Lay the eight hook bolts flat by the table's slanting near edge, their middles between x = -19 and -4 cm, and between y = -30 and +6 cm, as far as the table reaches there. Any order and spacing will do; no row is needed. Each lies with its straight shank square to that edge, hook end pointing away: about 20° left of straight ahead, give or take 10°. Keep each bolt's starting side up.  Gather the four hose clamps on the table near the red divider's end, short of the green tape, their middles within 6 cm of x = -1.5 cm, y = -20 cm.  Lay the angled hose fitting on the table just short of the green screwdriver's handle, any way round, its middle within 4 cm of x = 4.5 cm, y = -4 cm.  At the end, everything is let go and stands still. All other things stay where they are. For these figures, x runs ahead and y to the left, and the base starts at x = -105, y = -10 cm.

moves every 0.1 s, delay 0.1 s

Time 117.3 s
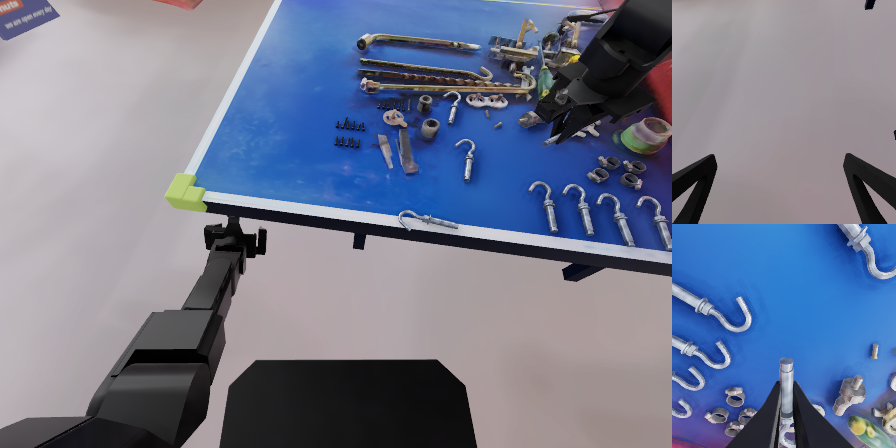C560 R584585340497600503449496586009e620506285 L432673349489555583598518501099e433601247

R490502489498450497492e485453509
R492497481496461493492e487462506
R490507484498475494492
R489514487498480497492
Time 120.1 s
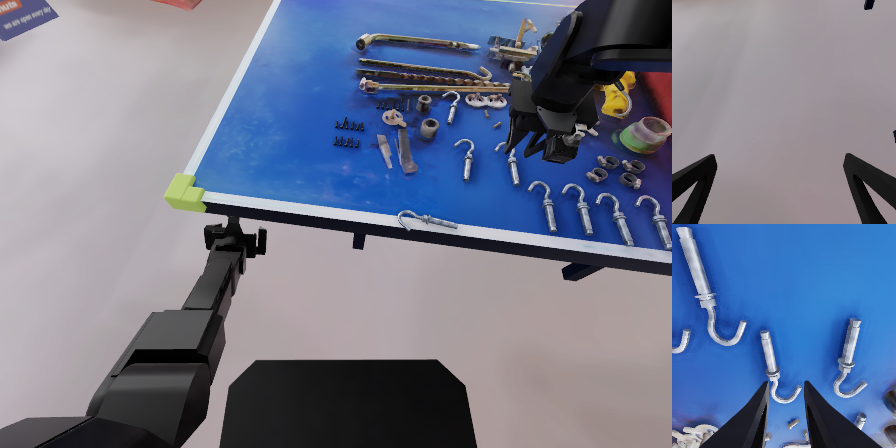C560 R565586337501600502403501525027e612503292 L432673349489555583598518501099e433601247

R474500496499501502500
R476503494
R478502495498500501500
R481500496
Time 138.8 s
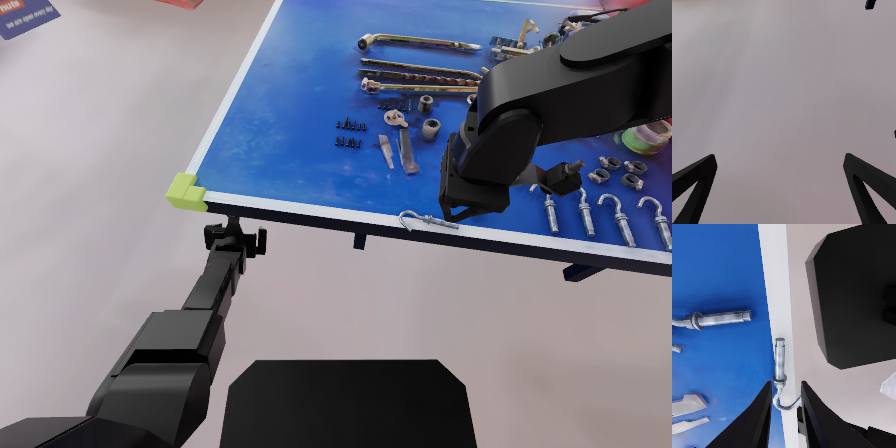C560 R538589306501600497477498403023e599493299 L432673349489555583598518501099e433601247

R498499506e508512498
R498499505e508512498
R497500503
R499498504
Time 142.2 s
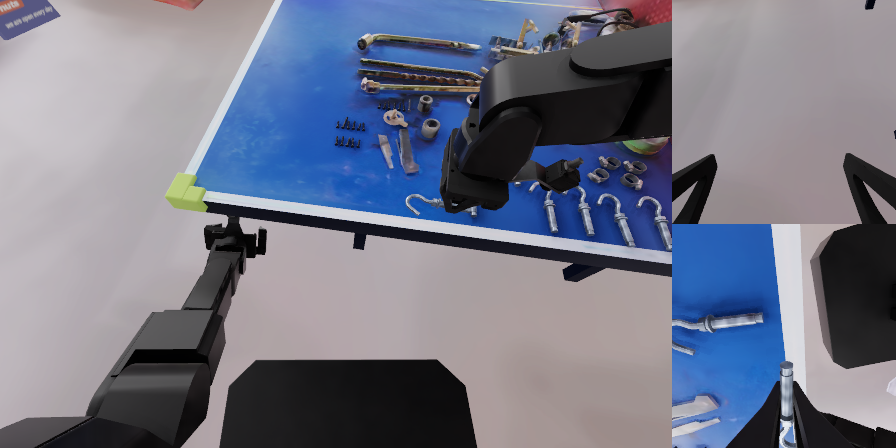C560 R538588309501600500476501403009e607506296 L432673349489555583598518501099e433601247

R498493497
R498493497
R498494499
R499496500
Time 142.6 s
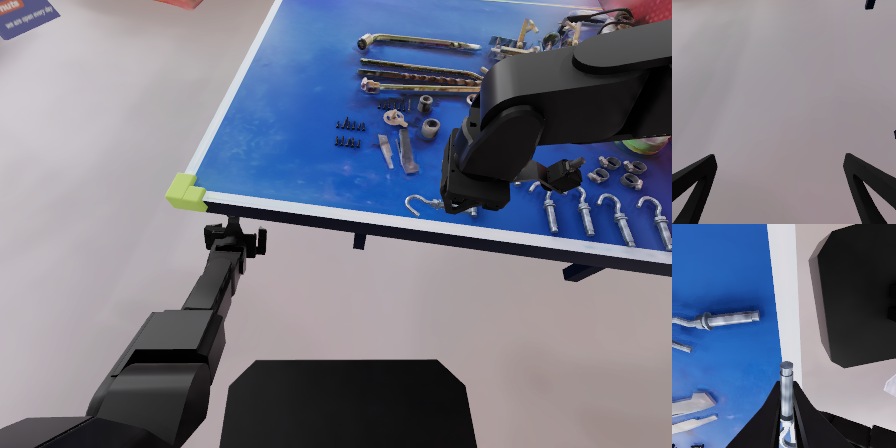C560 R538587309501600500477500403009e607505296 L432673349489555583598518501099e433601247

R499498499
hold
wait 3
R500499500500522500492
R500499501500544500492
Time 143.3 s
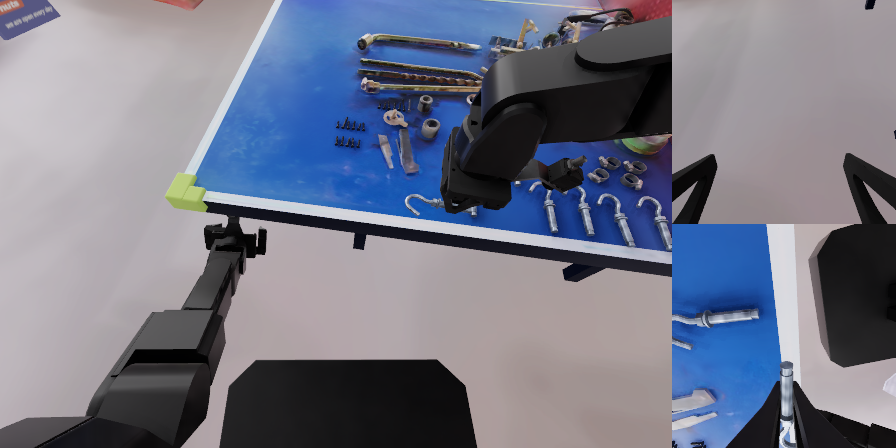C560 R538586310501600501461501408009e608506296 L432673349489555583598518501099e433601247

R497502494499547501492
R496508488497547501492
R502507490498531501492
R506504494498515502492
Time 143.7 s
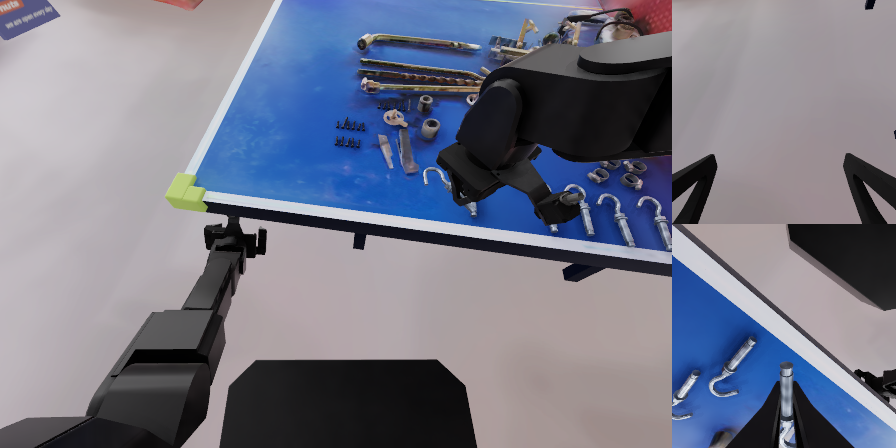C560 R540585310501600501413502451009e609510296 L432673349489555583598518501099e433601247

R522504498498516501492
R533506500499518501492
R537507499498518500492e526502477
R535506499498518500492e523501478
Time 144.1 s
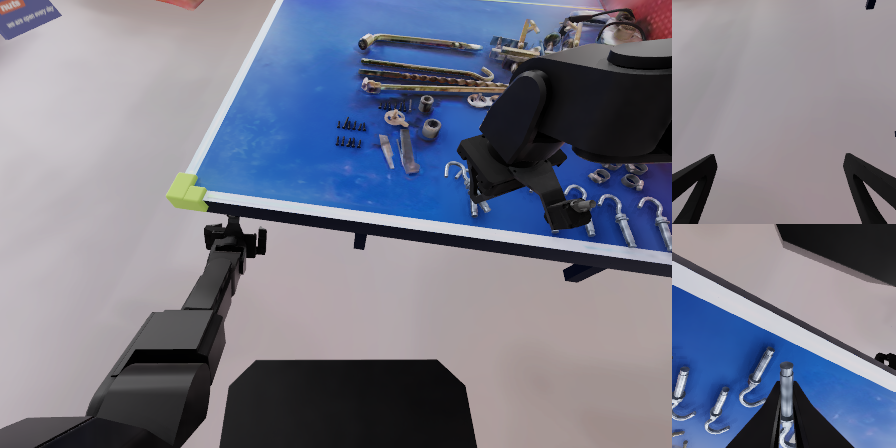C560 R551585311500600500404500473009e615512290 L432673349489555583598518501099e433601247

R531506503499517499492
R528506503499518500492
R521514502499519500492
R517519501498519500492
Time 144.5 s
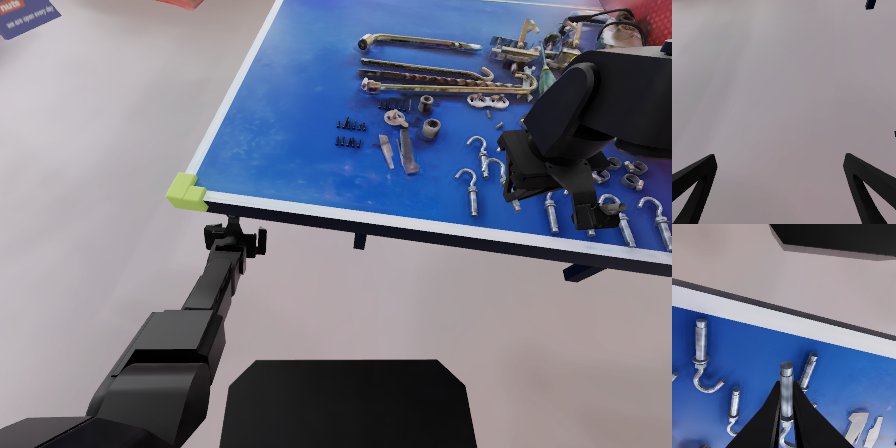C560 R561586312500600502400500497009e621514284 L432673349489555583598518501099e433601247

R510523499497515500492
R508522500498514500492
R505521498498508500492
R502520498498503500492
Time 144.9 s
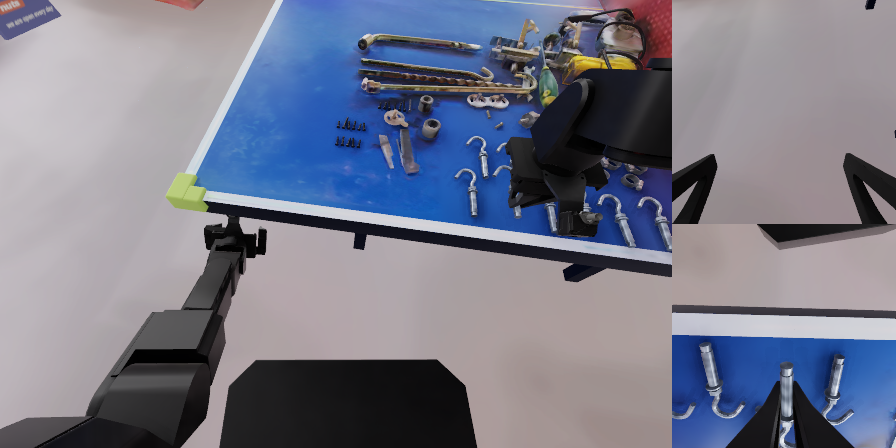C560 R564592313500600501401499514009e623521282 L432673349489555583598518501099e433601247

R502517499
R502516499
R502513499
R502512499
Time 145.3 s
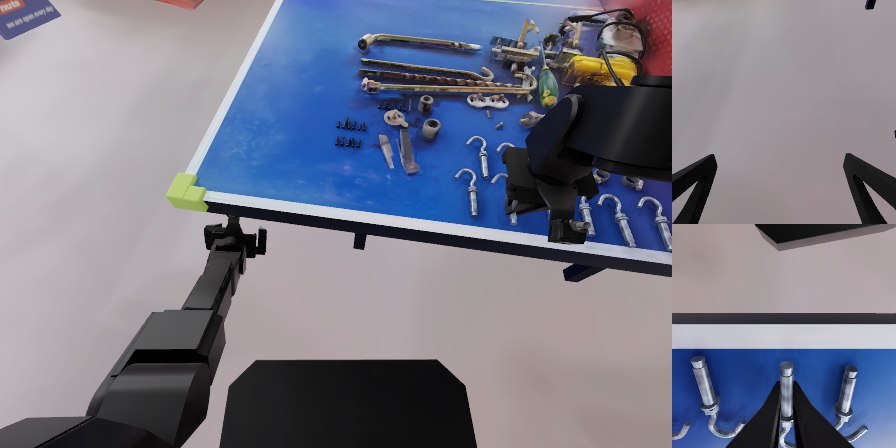C560 R564596312500600500401500515009e623524282 L432673349489555583598518501099e433601247

R502510500500501500514
R502508499499501500511
R502507499499501499509e499500501
R502507499e498499502
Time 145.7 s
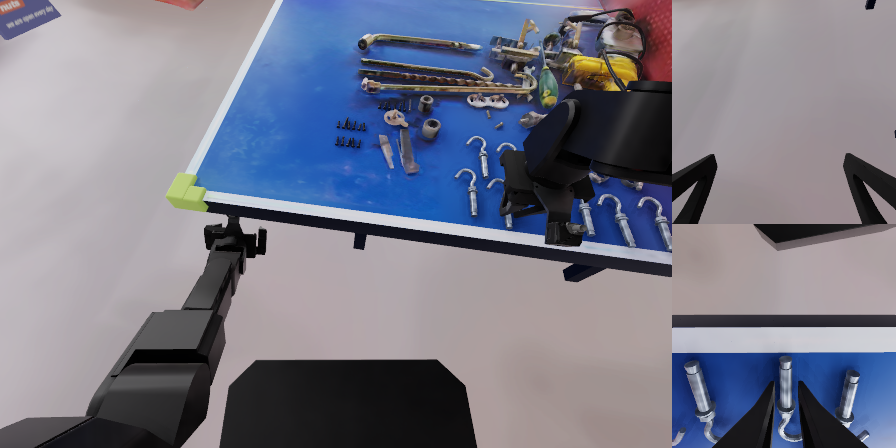C560 R564597313499600501401498515018e623525282 L432673349489555583598518501099e433601247

R503506499
R504504500
R503492501
R502480500
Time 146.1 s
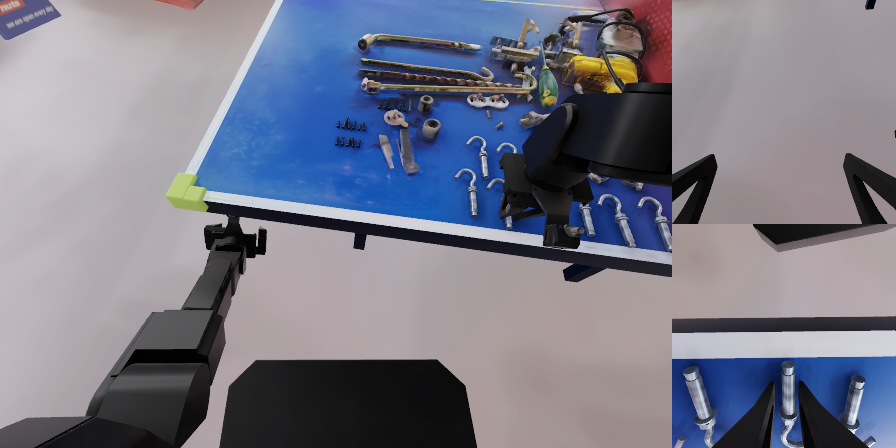C560 R565597312499600499401500516018e623523282 L432673349489555583598518501099e433601247

R499463503502499500540
R497455499501498501540
R498457497501498500540
R500462497501499500540
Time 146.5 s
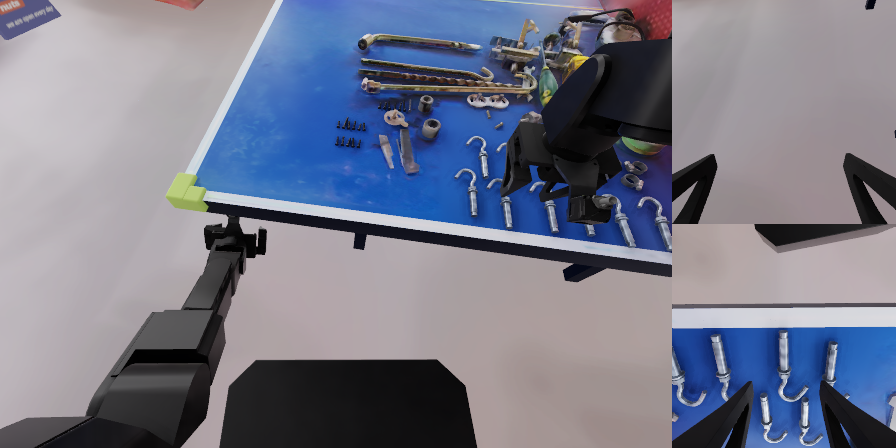C560 R564581314500600501401499516064e623514282 L432673349489555583598518501099e433601247

R499475496499499500536
R501484497500499500520
R501494496499499500506
R501499495e500492499
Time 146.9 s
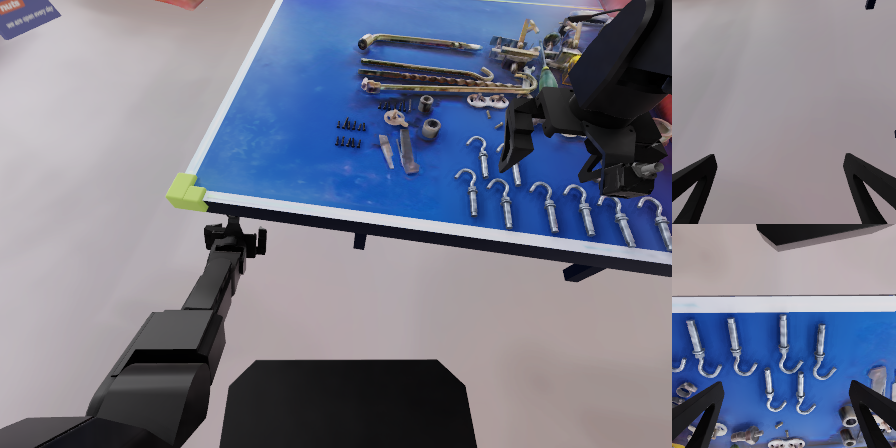C560 R564573314499600501401499516099e623507281 L432673349489555583598518501099e433601247

R500501495
R501499498
hold
hold
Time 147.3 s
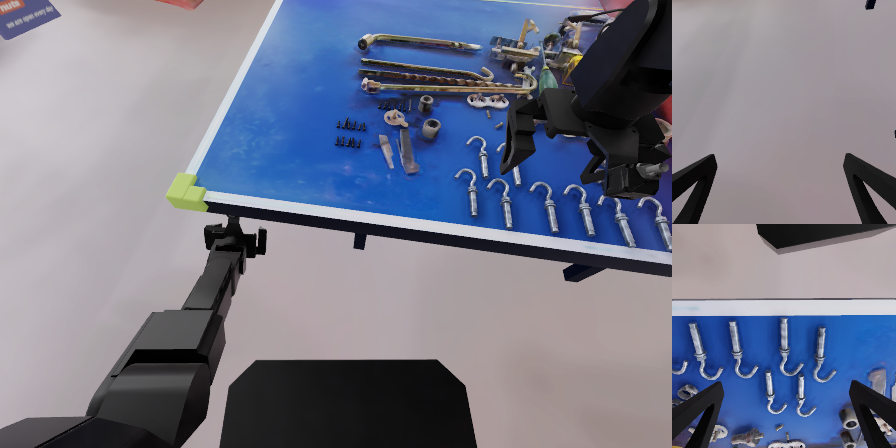C560 R564574313499600500401499515099e623506281 L432673349489555583598518501099e433601247

hold
hold
hold
hold
hold
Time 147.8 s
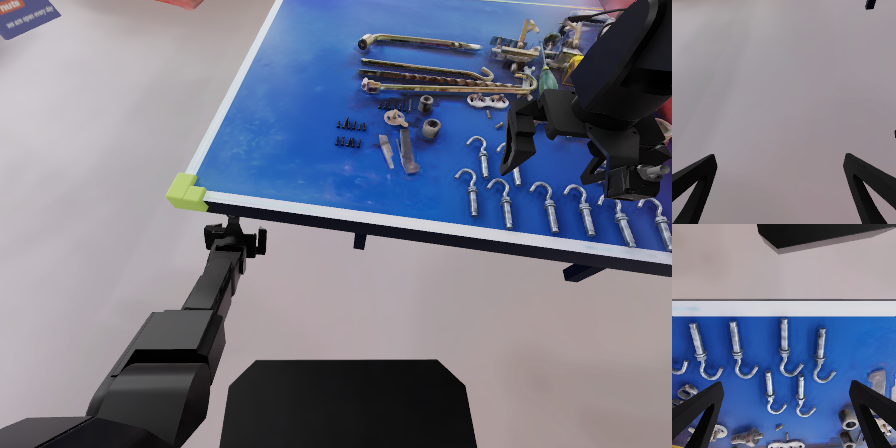C560 R564574312499600500401499515099e623506281 L432673349489555583598518501099e433601247

hold
hold
hold
hold
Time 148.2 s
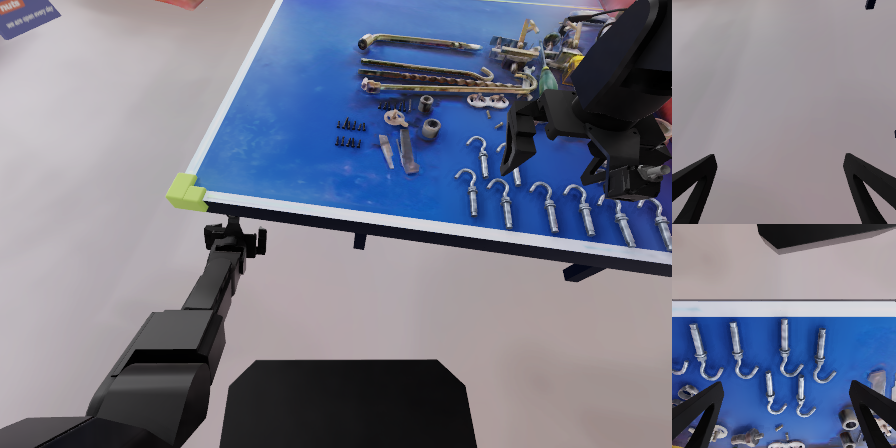C560 R564574312499600500401499515099e623506281 L432673349489555583598518501099e433601247

hold
hold
hold
hold
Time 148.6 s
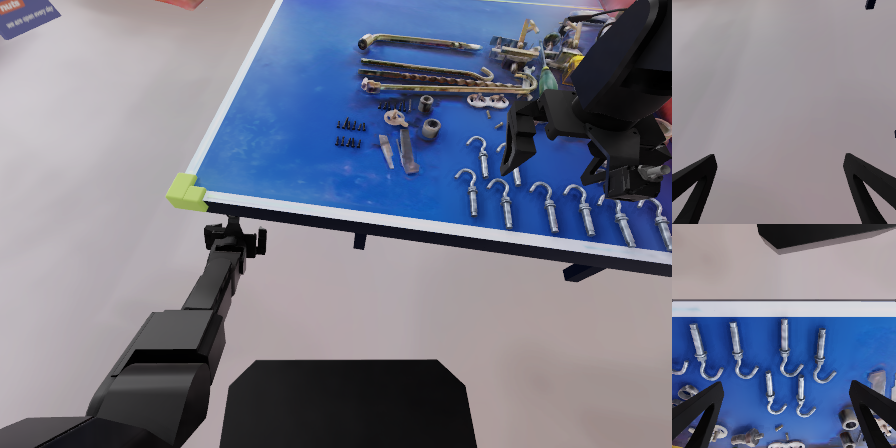C560 R564574312499600500401499515099e623506281 L432673349489555583598518501099e433601247

hold
hold
hold
hold
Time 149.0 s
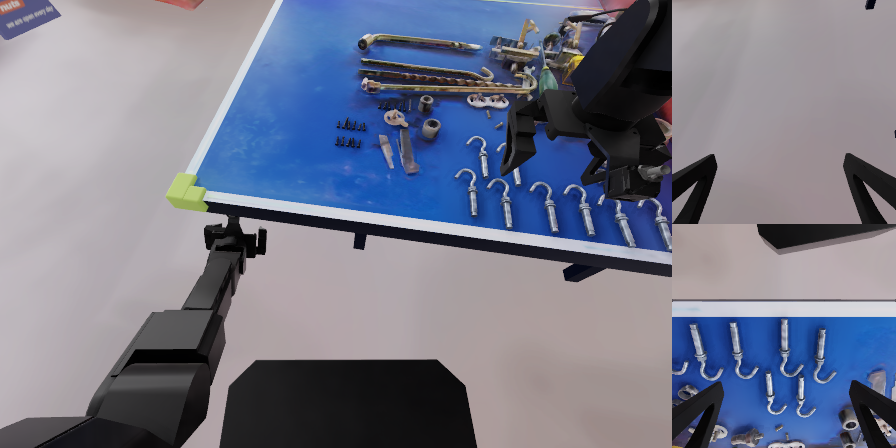C560 R564574312499600500401499515099e623506281 L432673349489555583598518501099e433601247

done
